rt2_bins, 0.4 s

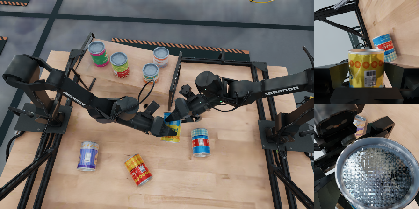R -18 -25 155, -37 79 -50, 28 -42 -87, 67. L -59 -22 141, -17 -94 -30, 32 23 -92, 67. Camera -283 20 810, 45 2 -89, 7 -100 2

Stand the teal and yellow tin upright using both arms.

0 141 137 123 125 72 130 75 145 137 114 126 72 129 77
